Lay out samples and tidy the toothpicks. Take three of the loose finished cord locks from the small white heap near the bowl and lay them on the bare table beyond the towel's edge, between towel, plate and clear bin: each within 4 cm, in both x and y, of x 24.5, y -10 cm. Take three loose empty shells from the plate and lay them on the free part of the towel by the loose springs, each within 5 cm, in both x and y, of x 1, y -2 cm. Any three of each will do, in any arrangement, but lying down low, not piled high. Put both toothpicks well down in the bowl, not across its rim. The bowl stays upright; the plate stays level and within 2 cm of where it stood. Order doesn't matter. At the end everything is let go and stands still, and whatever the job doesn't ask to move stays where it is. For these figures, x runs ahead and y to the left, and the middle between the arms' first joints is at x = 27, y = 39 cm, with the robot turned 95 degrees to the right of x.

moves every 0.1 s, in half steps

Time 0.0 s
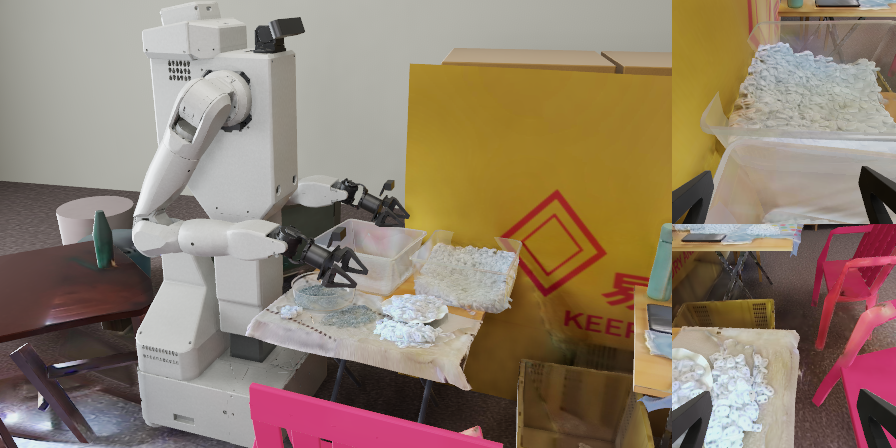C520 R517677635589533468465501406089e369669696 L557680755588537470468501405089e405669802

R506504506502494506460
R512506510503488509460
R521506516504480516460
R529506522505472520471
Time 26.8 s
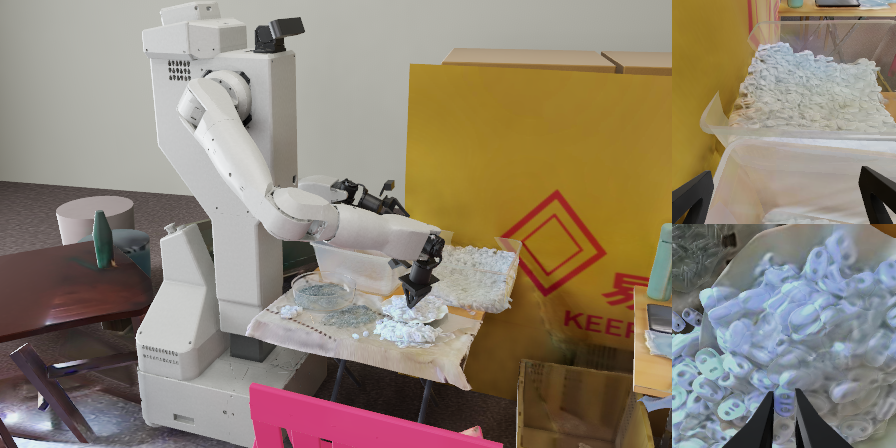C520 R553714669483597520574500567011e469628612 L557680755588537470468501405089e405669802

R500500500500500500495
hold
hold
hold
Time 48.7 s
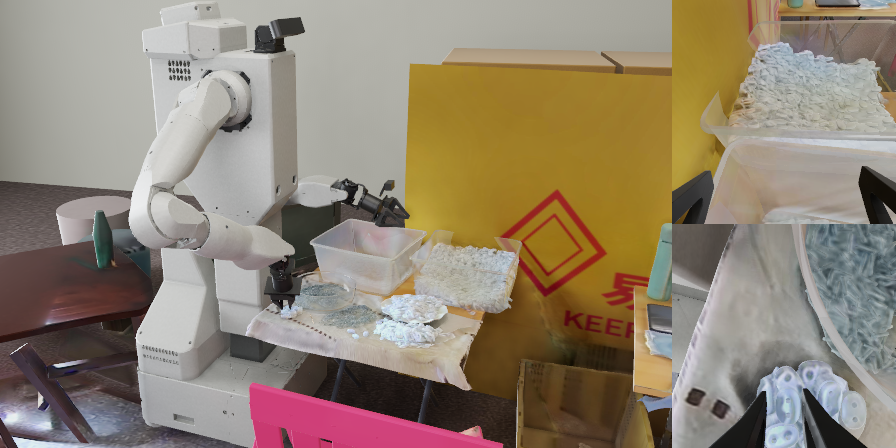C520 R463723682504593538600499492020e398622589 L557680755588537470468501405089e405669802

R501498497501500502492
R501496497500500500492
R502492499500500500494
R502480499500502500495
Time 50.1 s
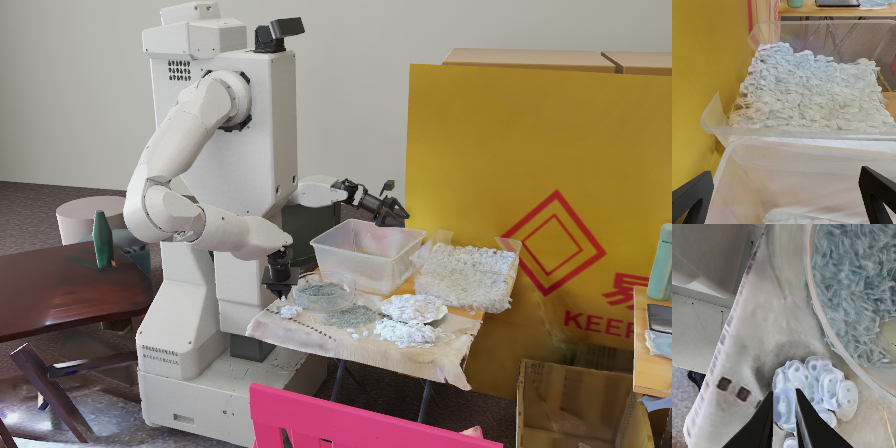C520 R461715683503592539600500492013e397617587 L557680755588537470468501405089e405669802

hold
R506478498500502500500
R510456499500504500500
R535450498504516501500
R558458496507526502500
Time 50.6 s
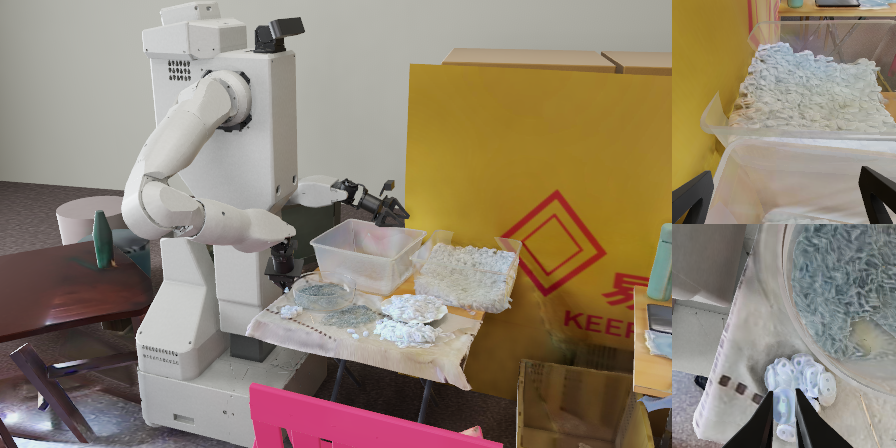C520 R465707683504591540599502484013e397615586 L557680755588537470468501405089e405669802

R551476494503522501500
R552490498505522502500
R565496502509530501500
R545502501504522501500
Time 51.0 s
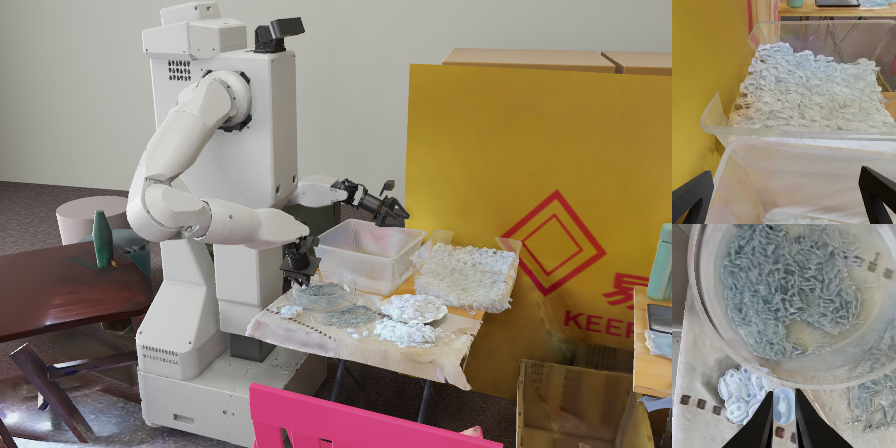C520 R479704681512590542594503466013e400618587 L557680755588537470468501405089e405669802

R545504501504520501500
R553506505510528503500
R539510503507520502500
R547506502506520500500
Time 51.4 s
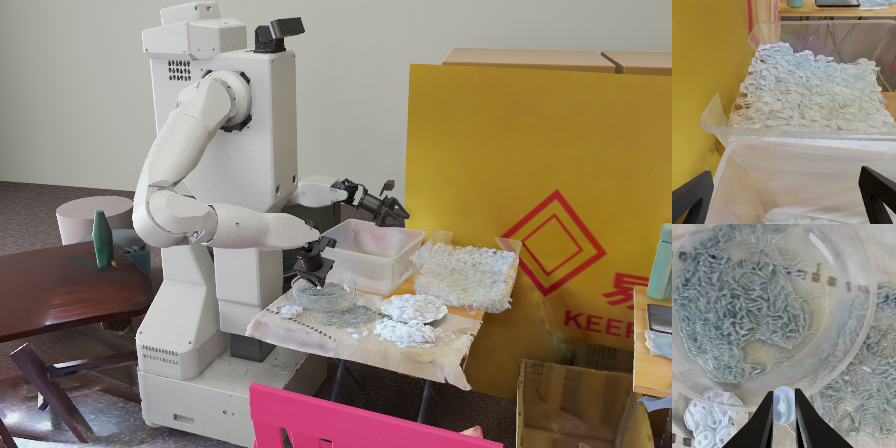C520 R489704681518588544587506451013e402622589 L557680755588537470468501405089e405669802

R560504502509528501500
R543510502506520500500
R545506507508520499500
R558504507511528500500
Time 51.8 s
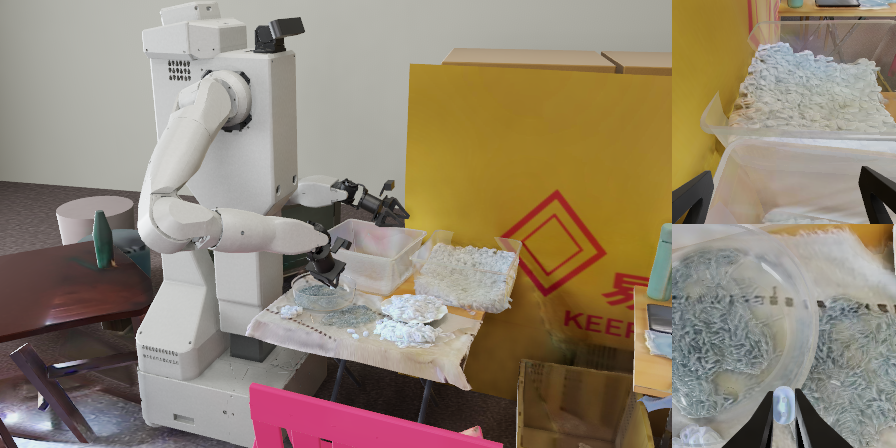C520 R500704680526585545577509437013e404627591 L557680755588537470468501405089e405669802

R541510507506520500500
R541510515508520497500
R555508518514528497500
R535512515511520500500
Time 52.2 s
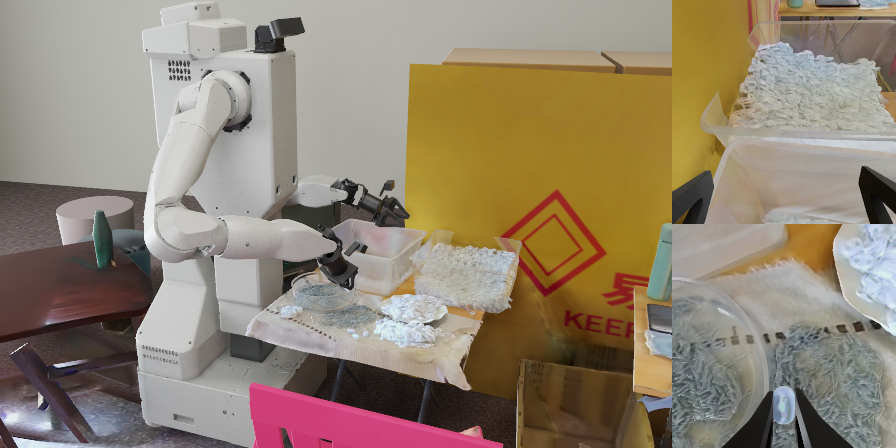C520 R511705681535582544565512425013e406634596 L557680755588537470468501405089e405669802

R537510525512518498500
R552508528515526495500
R564516537517532489500e513552542
R559516551522530490500e512556547
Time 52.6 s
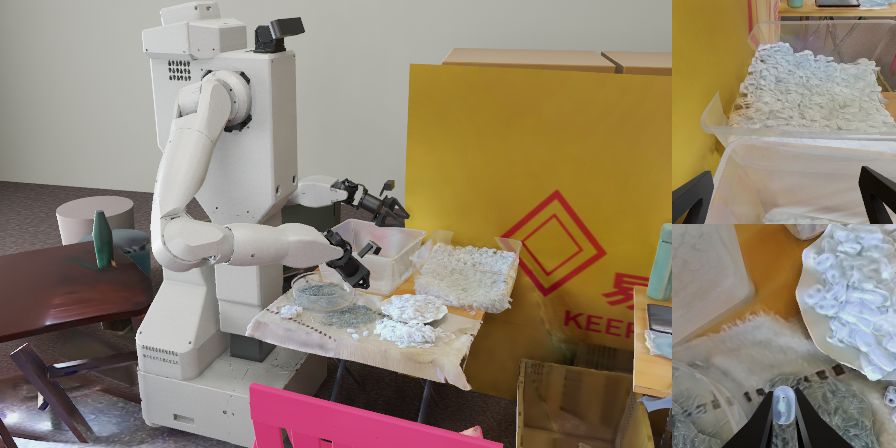C520 R523706686549575544550517415013e408643602 L557680755588537470468501405089e405669802

R556516550521526488500
R552520551519526487500
R532514535512518492500
R532514537512514492500
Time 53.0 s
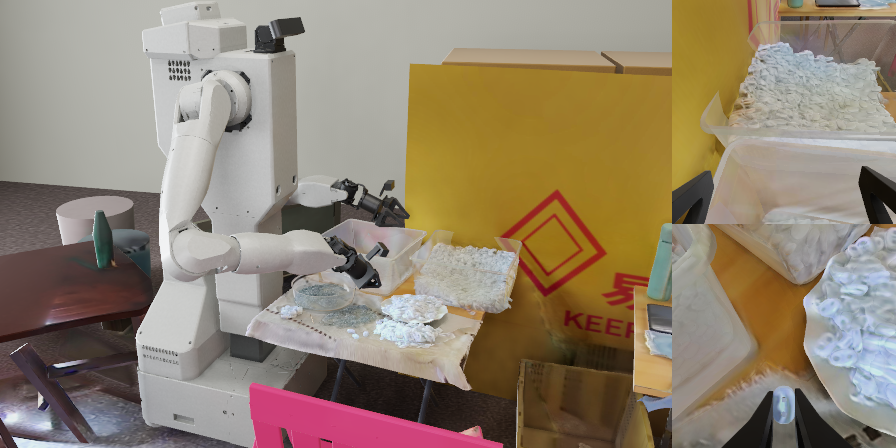C520 R532709694561566544539524411013e410653612 L557680755588537470468501405089e405669802

R545520537512520487500
R543522531510520488500
R530526542509510490500
R527528535506506492500
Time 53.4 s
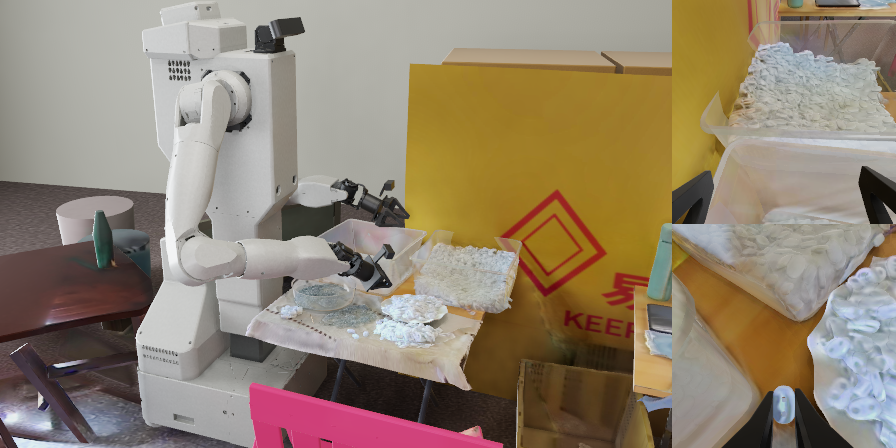C520 R541712699571557541531527409013e412659620 L557680755588537470468501405089e405669802

R525532523502506495500
R516520520502502495500
R511516517
R509518514e502514523
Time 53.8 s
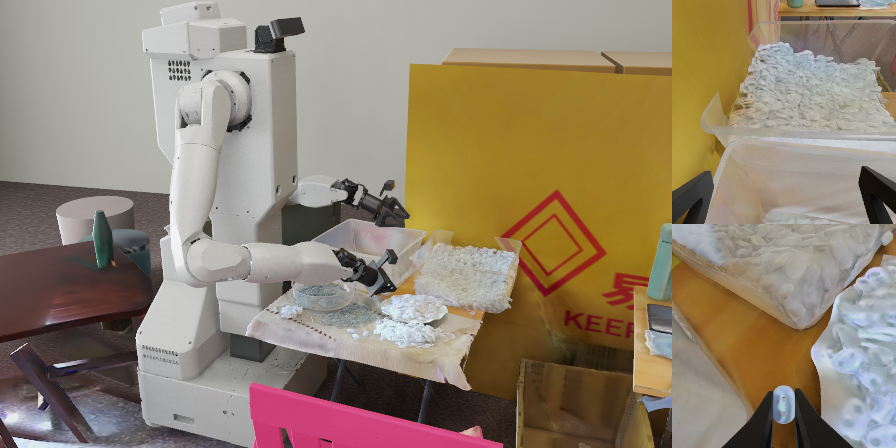C520 R544717702573555540530527409013e414662625 L557680755588537470468501405089e405669802

R507520508e501514521
R504516516504498499500
R502516512
R501512504
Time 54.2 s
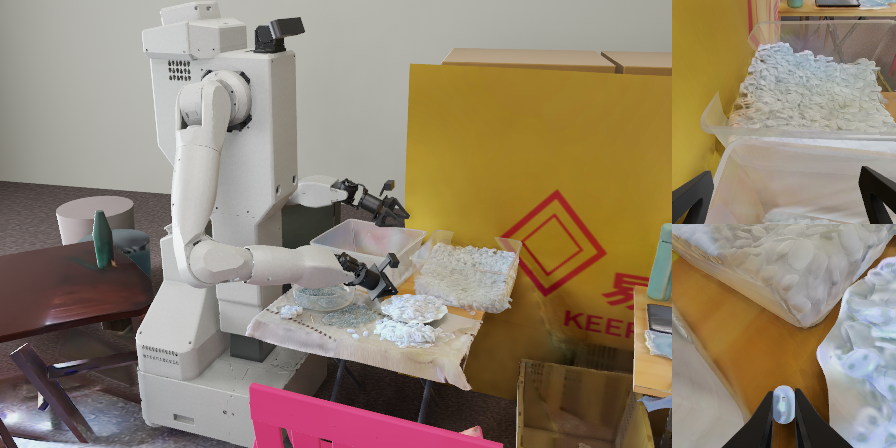C520 R545720704573555542531528409013e414664628 L557680755588537470468501405089e405669802

R504510505
R505510509
R505508509
R502504506
